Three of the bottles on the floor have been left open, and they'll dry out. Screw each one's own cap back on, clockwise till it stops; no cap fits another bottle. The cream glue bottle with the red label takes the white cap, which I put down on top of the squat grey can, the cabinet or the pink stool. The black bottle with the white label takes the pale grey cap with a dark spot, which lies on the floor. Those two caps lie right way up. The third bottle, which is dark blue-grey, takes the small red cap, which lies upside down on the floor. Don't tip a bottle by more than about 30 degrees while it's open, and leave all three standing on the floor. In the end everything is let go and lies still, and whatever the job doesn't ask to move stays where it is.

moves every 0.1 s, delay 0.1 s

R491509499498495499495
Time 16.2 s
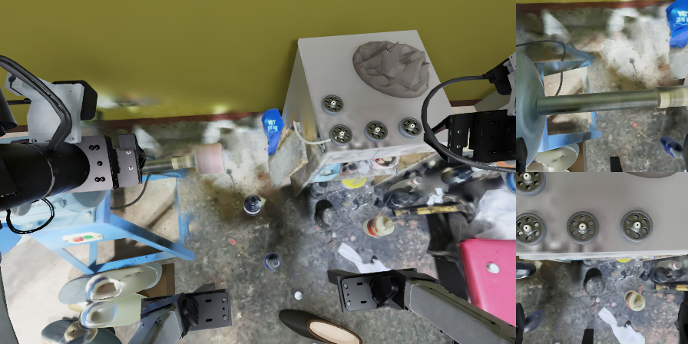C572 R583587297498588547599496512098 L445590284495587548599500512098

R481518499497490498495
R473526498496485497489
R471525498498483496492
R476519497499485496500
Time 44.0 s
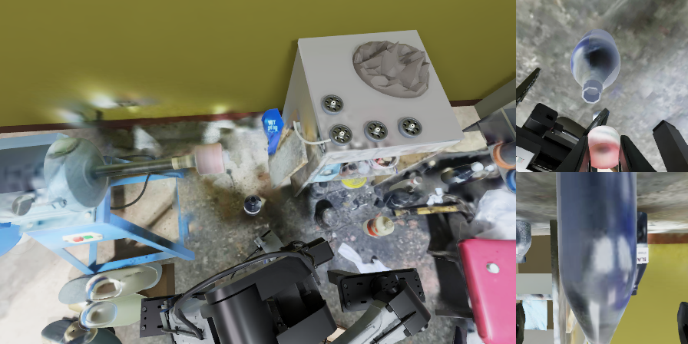C572 R525724228495537593400500494097 L526697240499600498575502566020

R503505503 L490503499502497503490
R503505503 L491503498502498503490
R503505503 L491503498502498503490
R503505503 L493502499
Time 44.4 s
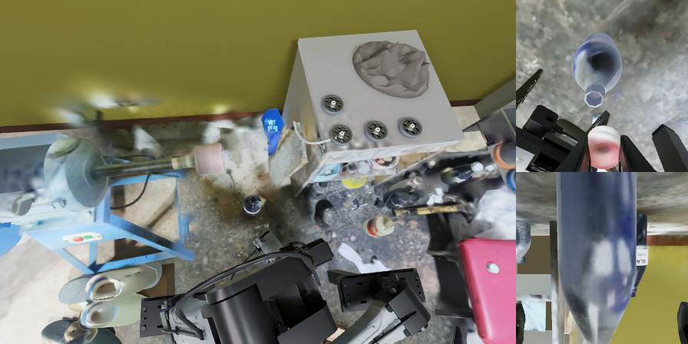C572 R525724228495537593400501494097 L525697240498600499574502568020

R501503502 L495501500
R499502500 L498501500
R498501499
hold
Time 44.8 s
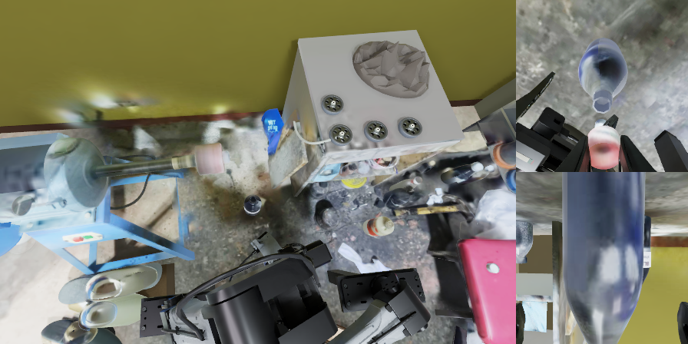C572 R526725229496537593400502495097 L523698240496600501573503569020

hold
hold
R500503508
R499506515
R501506522
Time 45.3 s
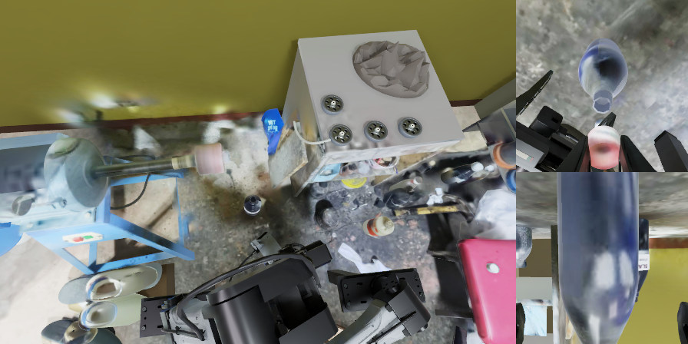C572 R525727229496539592400500496097 L523698240496600501573503569020

R504503524504499497500
R504500520504497496500
R503499517504497497500
R502497514504497497500
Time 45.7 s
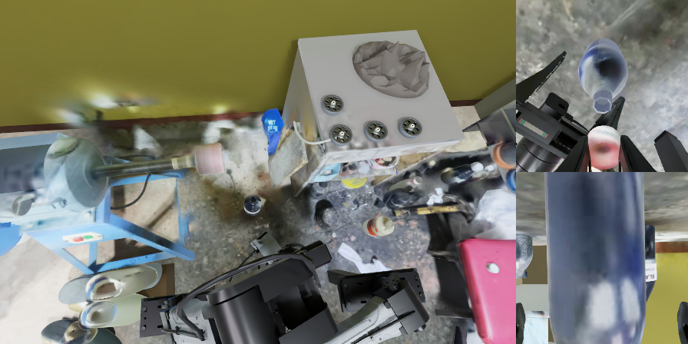C572 R525730235498540592400499498097 L523698240496600501573503569020

R502497514504497497500
R503497512503497497500
R503497512503497497500
R503497511503497497500
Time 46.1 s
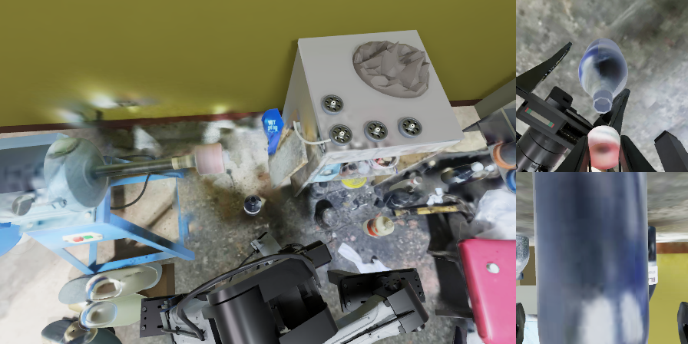C572 R524731238498540592400499498097 L523698240496600501573503569020

R503498512504497497500
R503496510504497497500
R504496507504497497500
R503495504503498498500
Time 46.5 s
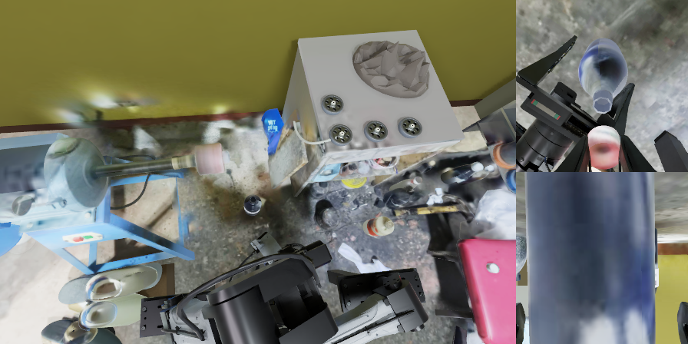C572 R524732240497539592400500497097 L523698240496600501573503569020

R503495504503498499500
R503495503503498499500
R503495503503498499500
R502496503
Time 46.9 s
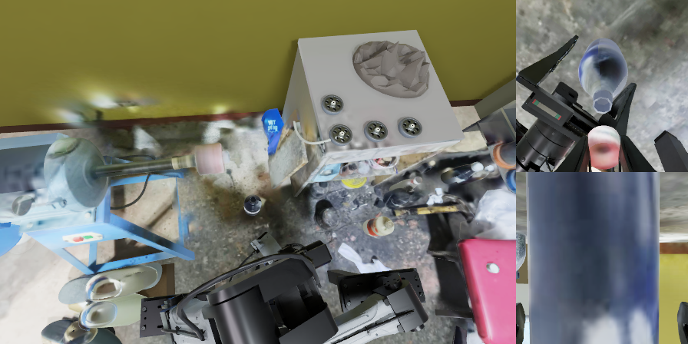C572 R525731241497538592400501496097 L523698240496600501573503569020

R502497502
R501498501
hold
hold
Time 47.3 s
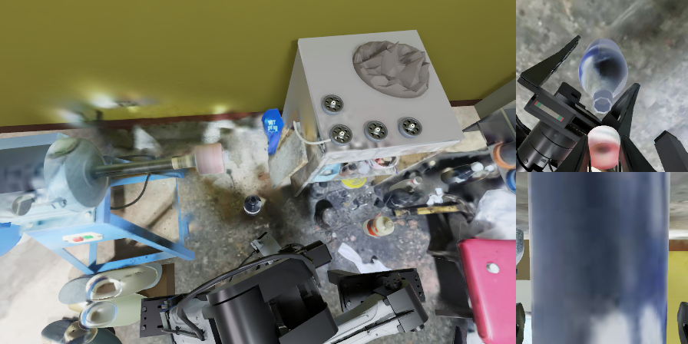C572 R525731241496537593400502495097 L523698240496600501573503569020

R500500500500500500460
R500500500500500500460
R500500500499500500460
R500500500499500500460
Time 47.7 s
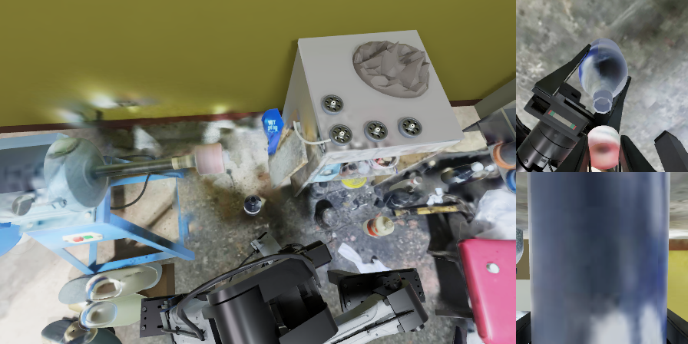C572 R525730241496536593400502495064 L523698240496600501573503569020

R499500499499500500460
R498500499499500500460
R498500499
R498500499
R498500498
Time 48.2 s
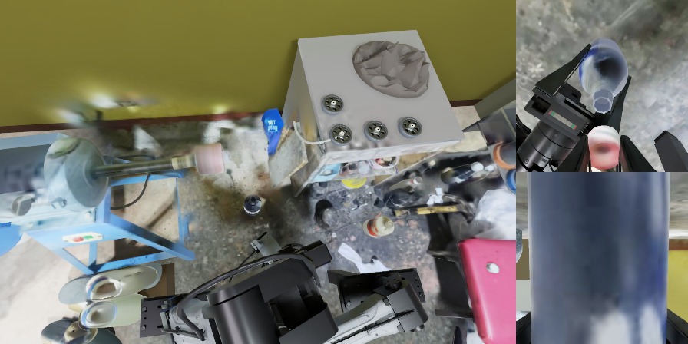C572 R525730242495536593400502494064 L523698240496600501573503569020

R499500498
hold
hold
R499500499
R498500499
R499500499
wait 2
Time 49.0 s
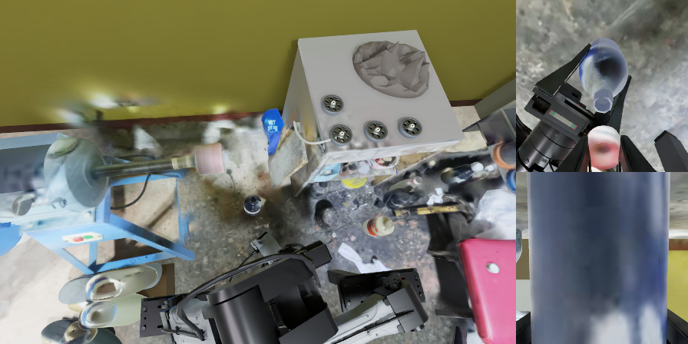C572 R525730242495536593400502494064 L523698239496600501573503569020

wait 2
L498502502
L497506503
L496510503
L494512503
L495512502
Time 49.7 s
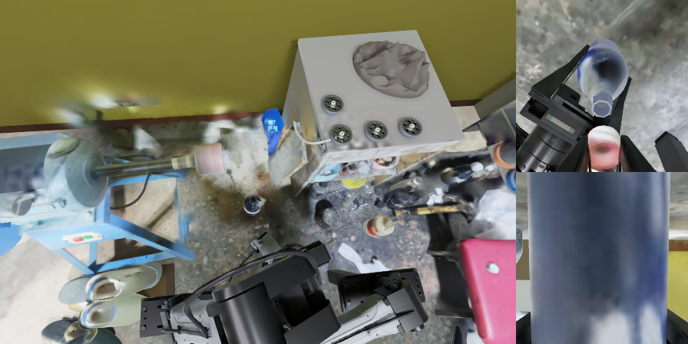C572 R525730242496537593400502494064 L523700239496600501573502568020

L496511502
L497509503
L498507503
L495508502499500501490
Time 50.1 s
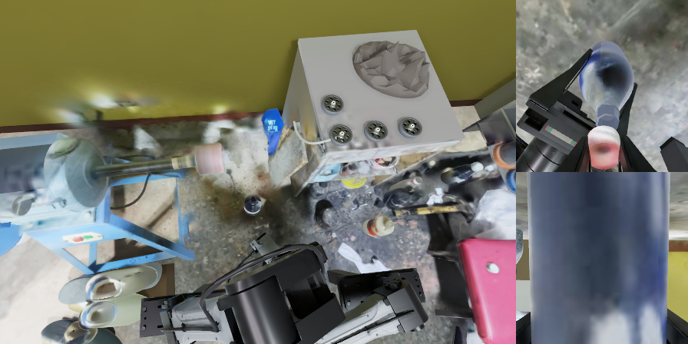C572 R525730241496537593400502495064 L522704239496600501574503568020

L493509501
L493510501499499502490
L488512498498499504490
L488512495496499504490
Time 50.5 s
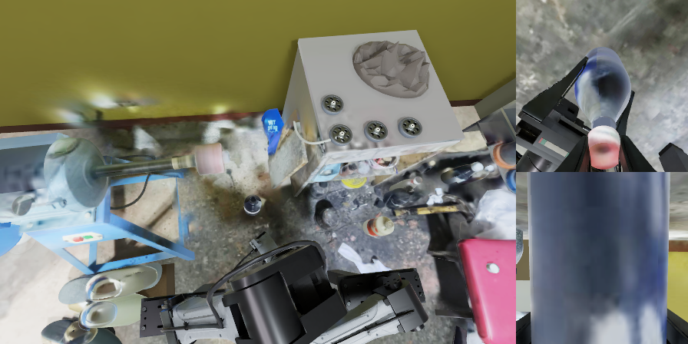C572 R525730241496537593400502494064 L522706240496600503574501568020

L488510494496499504490
L487510493495499504490
L486511493495499504490
L486512493495511504490
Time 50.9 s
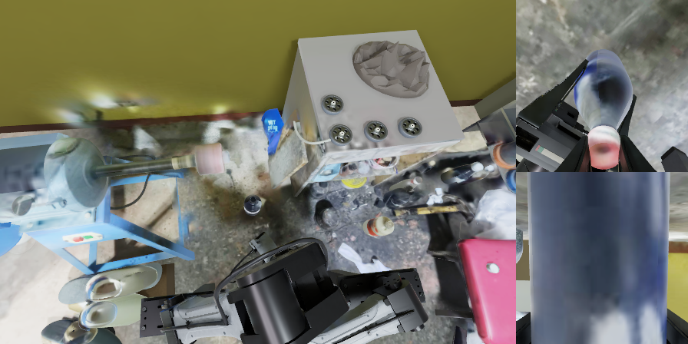C572 R525730241496538593400503495064 L522708240496600503574501568020

L486511493495523504490
L485511493494543505490
L484510492494559505490
L484508492493571505490
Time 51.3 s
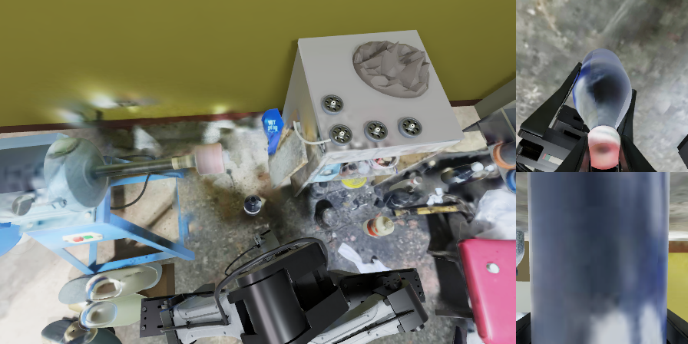C572 R525731241496538593400502495064 L522708240497600504588501547020

L484507493493576505490
L484508492493579505490
L484509492493580505490
L484510493493580504490
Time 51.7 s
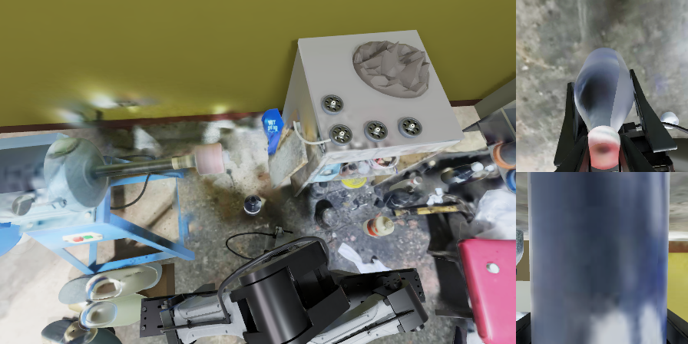C572 R525730241496538593400502495064 L522709240499600505597503476020

L483509493494580504490
L482509493494581505490
L481508493494586505490
L481510494494601505490
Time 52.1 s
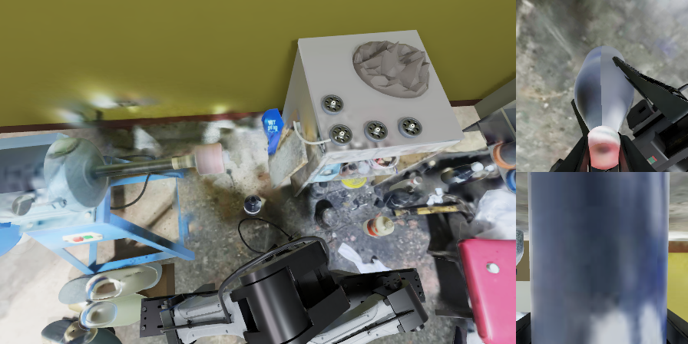C572 R525730241496538593400502495064 L522709240501600504565502424020

L481512494494598505490
L478512494494617506490
L479513494494633505490
L479513494494631505490
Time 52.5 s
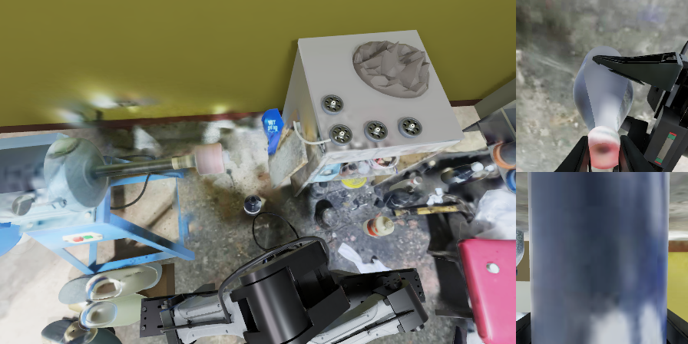C572 R525730241496538593400502495064 L522709240503600502520502402020

L500500500500500500490
L500500500500500500490
L499499500500494501490
L497500500
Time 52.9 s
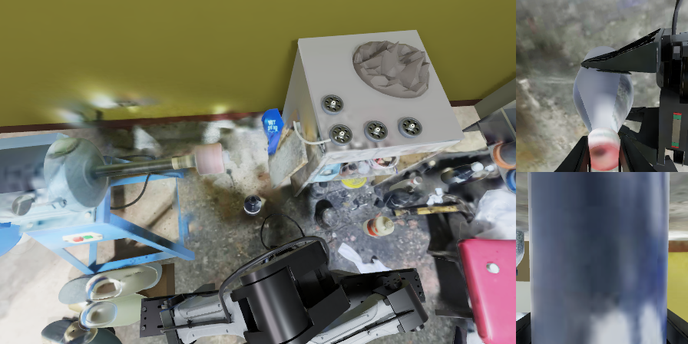C572 R525730241496538593400502495064 L522709240503600501493502400020

hold
L499497501500497500490
L499494501500494500490
L499494501500494500490
L499494501500494500490
L499494501500510500490
L499494501500525500490
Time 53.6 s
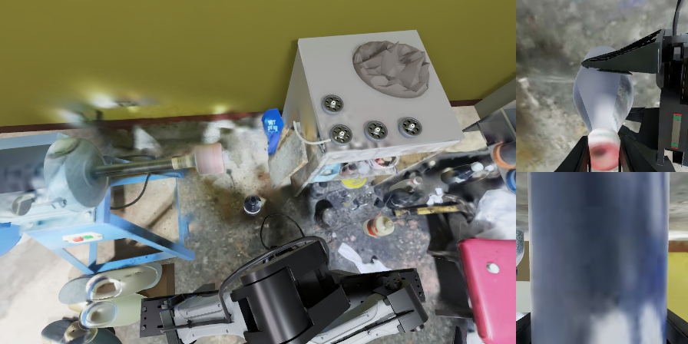C572 R525730241496538593400502495064 L522709240503600501494502400020

L499494501500524500490
L499494501500518500490
L499494501500513500490
L499494501500511500490
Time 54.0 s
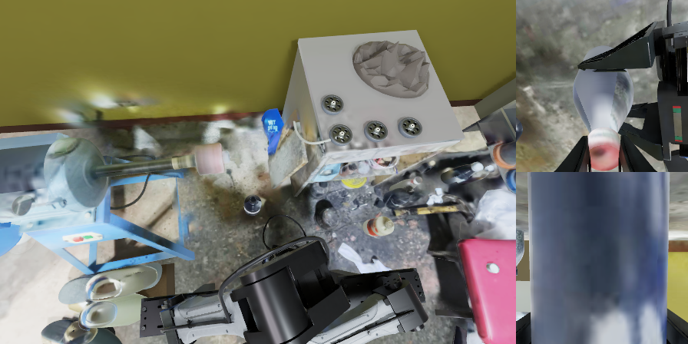C572 R525730242496537593400502495064 L522709240503600501482502402020

L499494501500509500490
L499494501500509500490
L499494501500508500490
L500495501500506500490
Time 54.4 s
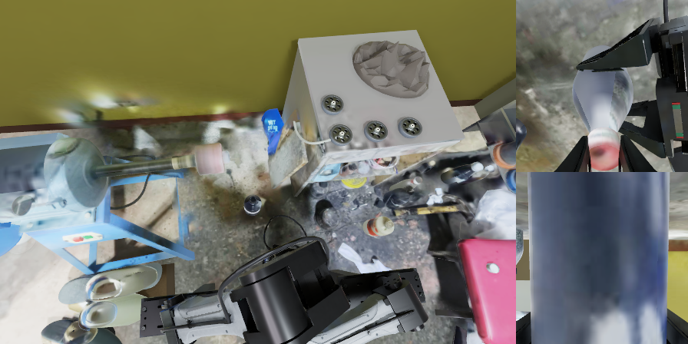C572 R525730242496537593400502495064 L522708240503600501477501403020

R501502499 L502496501500503499490
R501503499 L502497501
R502504499 L502498501
R502504499 L502498500
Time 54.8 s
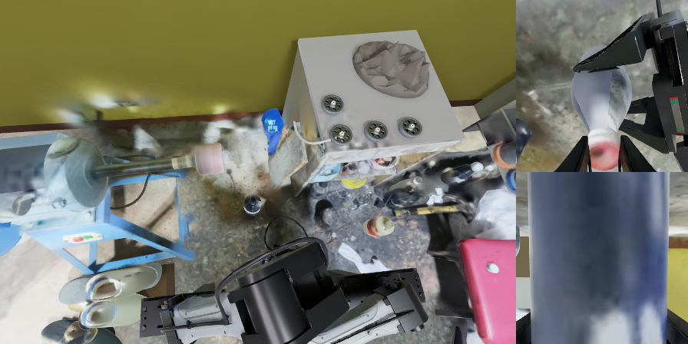C572 R525729242495535593400502494064 L522708240503600501472501404020

R502504498 L502499500
R502504498498502500536 L502499500500499499528
R502505498498502500536 L502499500500499499528
R502505498498502500528 L503500501500498499522
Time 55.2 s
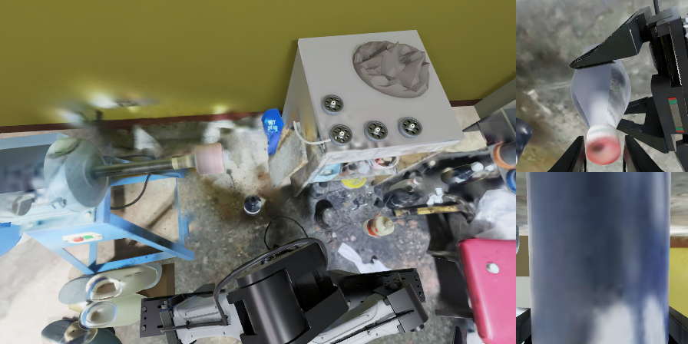C572 R525729242495535594400503493084 L521707240502600500470501405036

R500503497497502501500 L504502502501496499500
R497502497497502502500 L504502502501496499500
R497501498498502502500 L503502502500496500500
R496494484 L503493501500497500500
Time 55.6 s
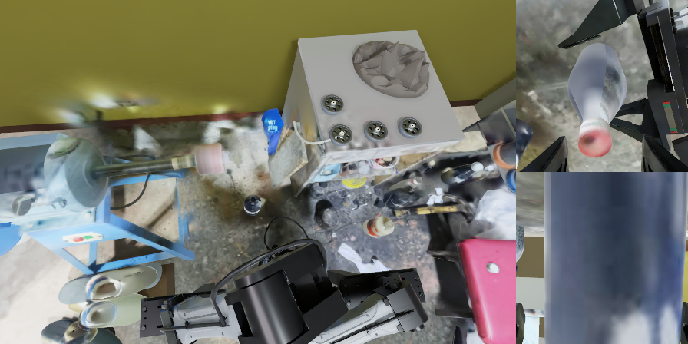C572 R526730242496536593400504495097 L521707239502600500470501405047

R495488470 L504483501
R494490471499500504500 L506483502
R494492468496501506496 L501481507500494499507
R496490467495501505500 L487483508496489503507
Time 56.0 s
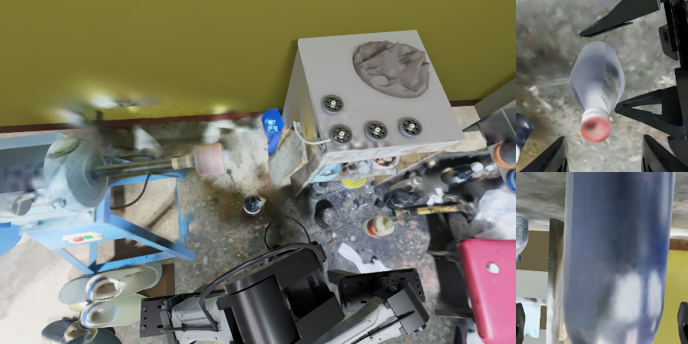C572 R527728236496535594400507493097 L521703239502600500472500404048

R497491470493501504492 L479490510494483506510
R493494470491500504494 L478497512493479506507
R494495478491500502494 L477506510492478507508
R498496483492500500500 L478511509491477507505
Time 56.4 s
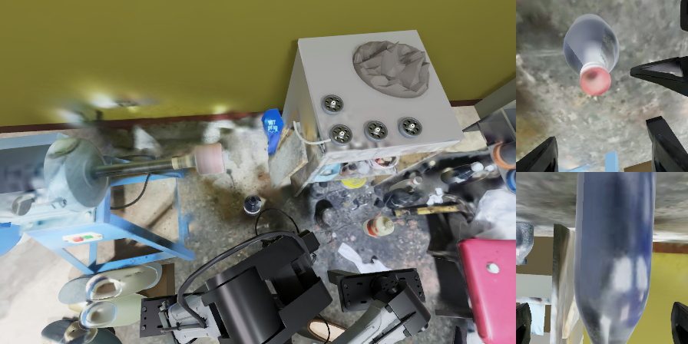C572 R528726228495539592400505493089 L513700242494600493488492401060

R501497486492498498494 L478517507491477508508
R500498487492497497495 L474521503489477510506
R499498487492496496494 L474523500489478511508
R499498487492496496495 L475524500489478510505
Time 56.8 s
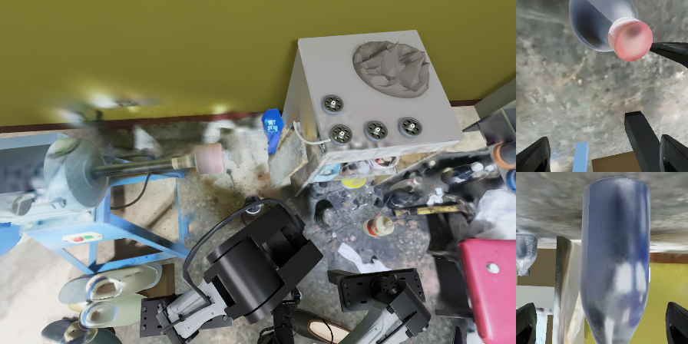C572 R529727225495546589400505492082 L506703245489598481514483402070

R499498488492496496494 L476526497490478510507
R499498488492496496495 L476527495489477510505
R499498489492495496494 L476528491489477511508
R500499489492495496500 L477528488489477511506
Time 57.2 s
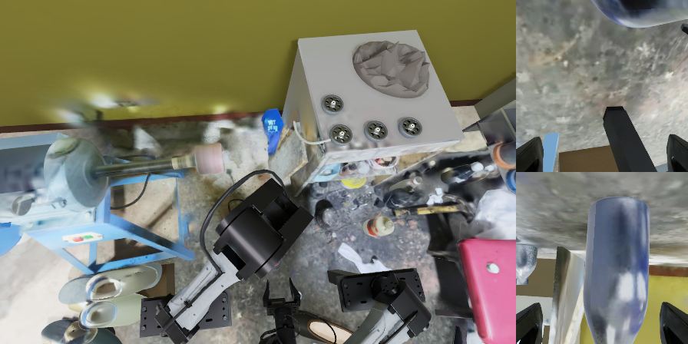C572 R530728223494553585401507489074 L499711245486594468538475411079

R500499489492495495494 L478529483488477511508
R500499489492495495495 L479529480488477512505
R500499489491495495494 L480530475487477512508
R500499489491494495500 L482529472487477512506
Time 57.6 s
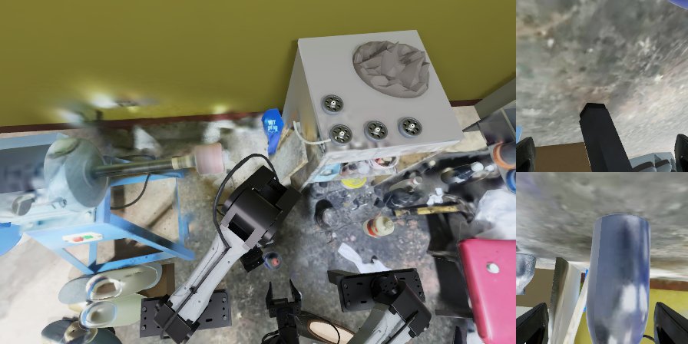C572 R532729222494559580402510485067 L493720241485588455560471425089

R500499489490494495494 L485528469486477511508
R500500489490494495495 L487527467486477511505
R501500489490493495500 L491525466485477510500
R502500489490493495500 L493523465484477509500
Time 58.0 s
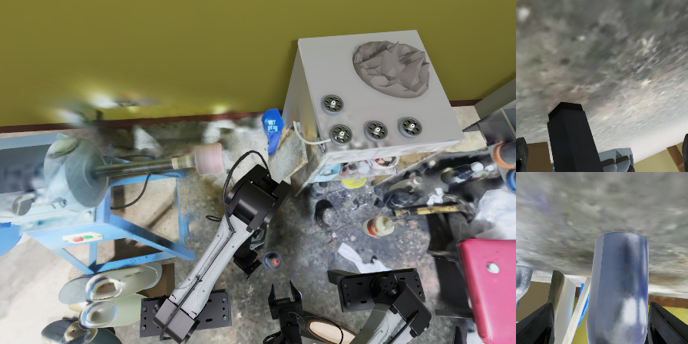C572 R533731220493567574403511480060 L489729234488580441577470444097

R502499490490493494500 L495518468484476508500
R502499490490493494500 L496514472484476507500
R501500489490493495500 L498507481484475505500
R502500490490493495500 L499504487484475504500
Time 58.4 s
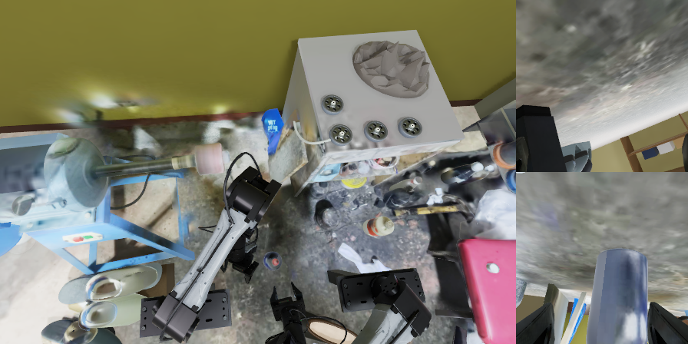C572 R535732219492574567404513474060 L488735227499570428590469468097

R502500490490493495500 L500500497486475503500
R503499491490493494500 L500499503487476502500
R503499491489493495500 L499496510487476502500
R502499490489493495500 L498495514488476502500
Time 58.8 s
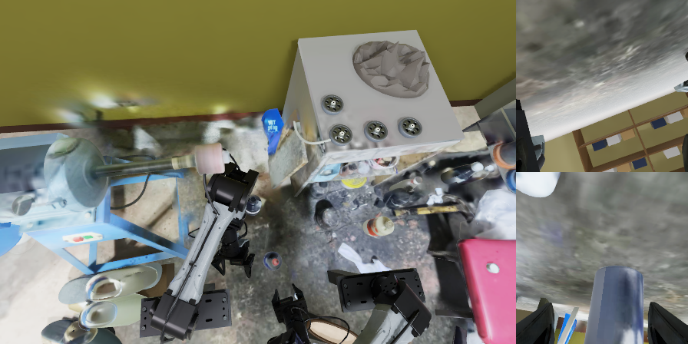C572 R537734217491580559406513468060 L489734229518559421595469498097

R503499491489493495500 L496494519489476501500
R503500492489494495500 L495493521489476501500
R504499492489494495500 L494492525490476501500
R504499492489493495500 L494491526490476501500
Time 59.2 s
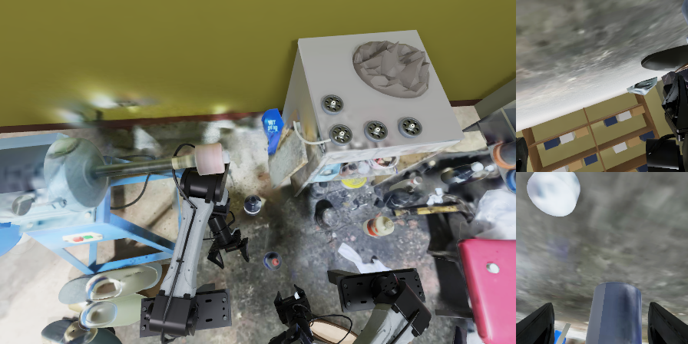C572 R539735216492586550409514462060 L488730239538551423592471527097

R503498492489493496500 L493491528490477501500
R503498492489493496500 L493490530490477501500
R502497493491495497500 L495495519493483501500
R502497493491495497500 L496495519493483501500
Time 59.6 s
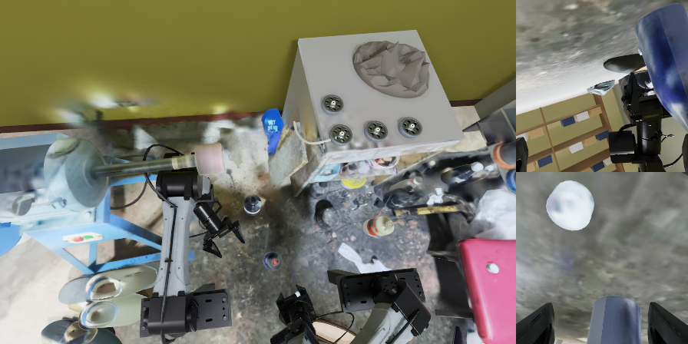C572 R541736216493591542411513456060 L485726252556546431582474551097

R502497492491494497500 L495491523491481501500
R501497493492495497500 L495494521493483501500
R502497493491495497500 L494494526493482501500
R502497492490494498500 L495491528492481500500
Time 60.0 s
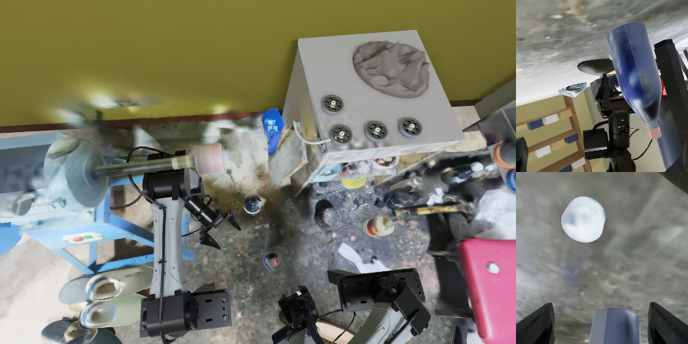C572 R543736215494593535413513452060 L482723261567543440572478566097

R502496494492495498500 L496494525494483500500
R504496494492494497500 L497495528493481500500
R504497493490494498500 L498493531491480499500
R503497494491495498500 L498496526492483499500
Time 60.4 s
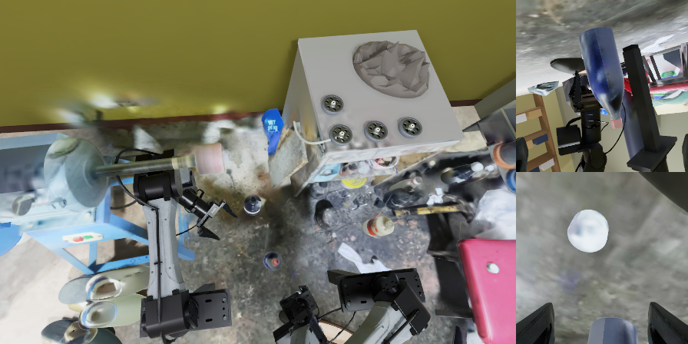C572 R544737214494596528415510448060 L480719271577540450560482578097

R507497495491494497500 L501499527491481499500
R509497494490493496500 L505500528488479498500
R508497495492494497500 L506502519489483498500
R510498496491494496500 L512506519488482496500
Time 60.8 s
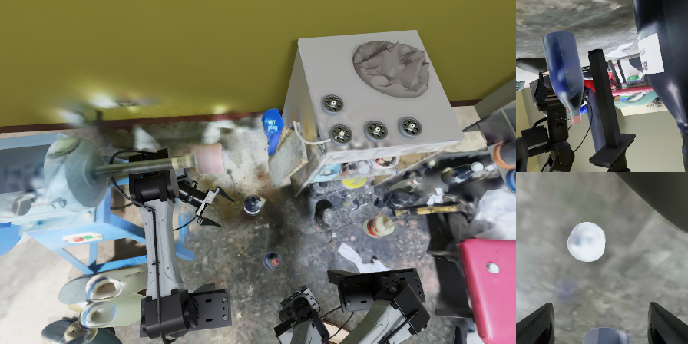C572 R545737213495598519418506444060 L480716283585539463545485588097

R510498496491494496500 L515509518487482495500
R512499497491494496500 L516511516487483495500
R514499498493494496500 L518510511487486495500
R514499498494495496500 L520511506488489496500
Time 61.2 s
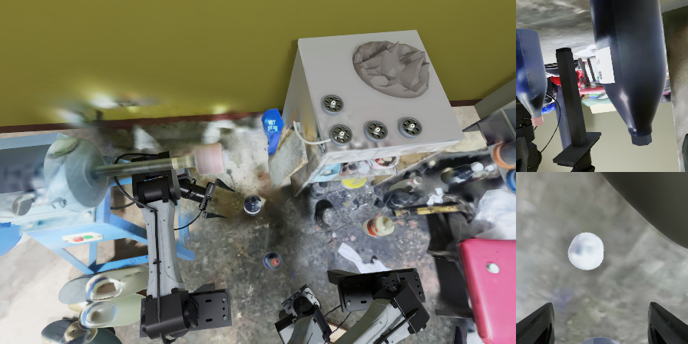C572 R545736212495599511420502440060 L482717291591534476529490595097

R515499500495496496500 L521512503489491496500
R513499500495496496500 L519512500490493496500
R512499501496497497500 L515512499491494496500
R511499501496497497500 L513512498493494497500
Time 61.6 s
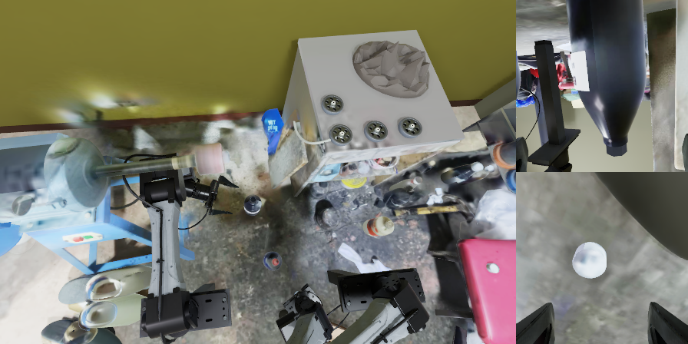C572 R547736211496600506422501438060 L487719295594529481521496598097

R511499501497497497500 L513511497493495497500
R512499501497497497500 L513510496493496497500
R511499501497497497500 L513511495492496497500
R511499502498498497500 L510511494493497498500
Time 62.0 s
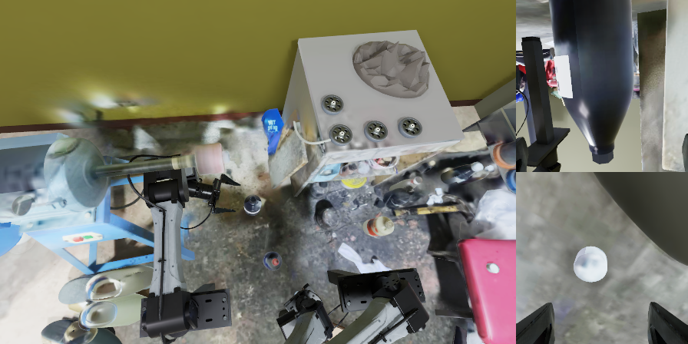C572 R548737211497600504423500437060 L489720297595527485516498599097

R510499502498498497500 L508511493495498498500
R509499502498498498500 L506510492496499499500
R509499502 L505510491496499499500
R509499502 L505509490496500499500
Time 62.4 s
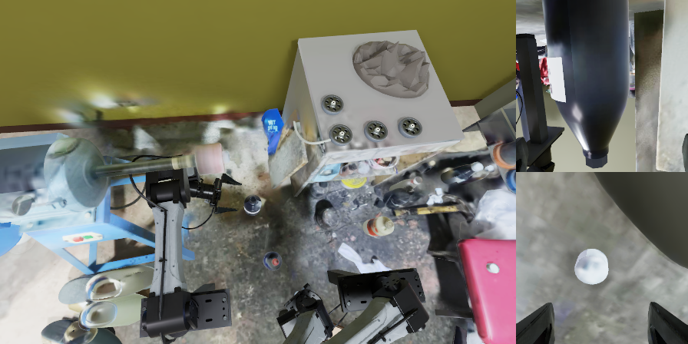C572 R548737211497600502423499436060 L490720298596526486514500599097

R508499502 L505509490496500499500
R503499501 L505508491497500499500
L503505495
hold
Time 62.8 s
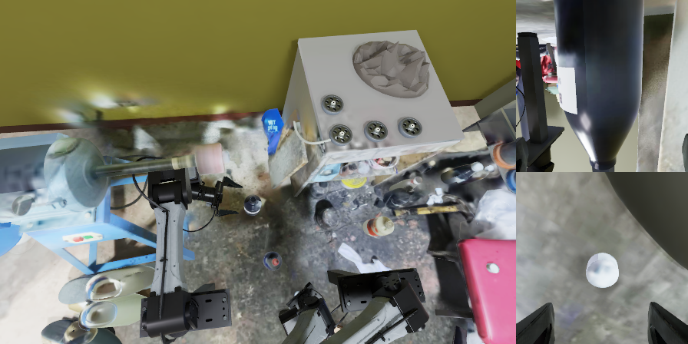C572 R550736212499600501424500435060 L491722295596525485514503599097

hold
hold
R500511500 L508502499
R500521499 L516503498
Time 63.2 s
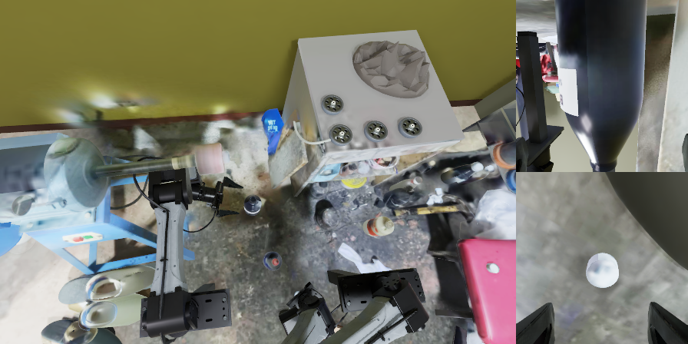C572 R550736212499600501424500435060 L491723295596525486514502599097

R499520498 L516500495
R493519496 L516496496495500499500
R490519495 L514495501
R491520495 L514495502
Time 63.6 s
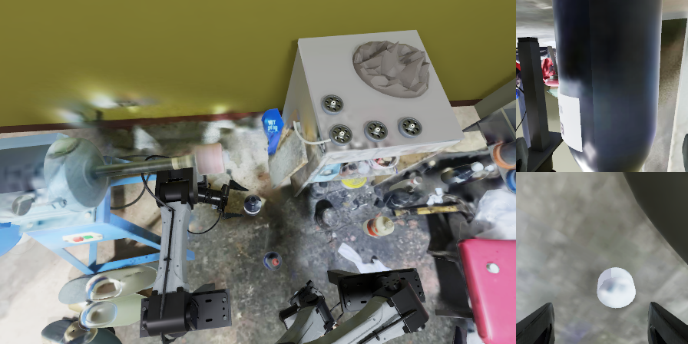C572 R552743213501600502424502435060 L497726293596525485515502599097

R494517496 L514492502
R493514496 L512490505
R492512496 L510488508
R491510496 L507485512
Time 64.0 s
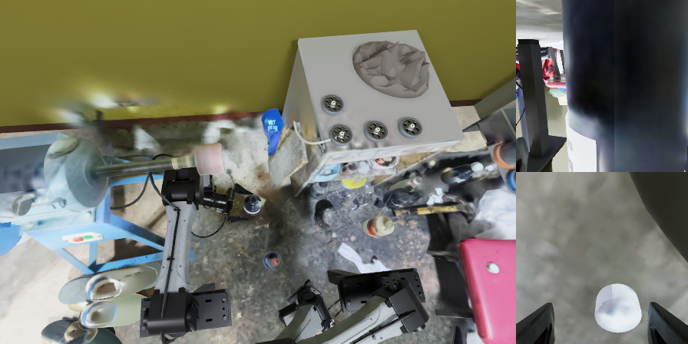C572 R552748213501600502424502435060 L501729290596524484515504599097

R492507495 L507485512
R492504495 L507486512
R492503496 L508486511
R492503496 L506485511
